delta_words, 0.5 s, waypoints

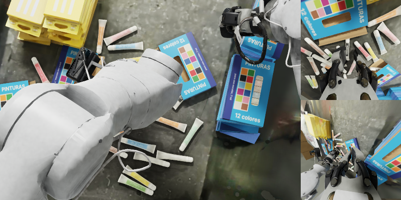R 144 914 308, -51 82 27, 85 52 3, 0. L -74 1036 203, -32 93 17, 46 -1 89, 21. Camera 1051, 0 99 16, 100 0 0

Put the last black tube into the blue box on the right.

R right 0 tipaway 0 L up 6 tipaway 0 open 1
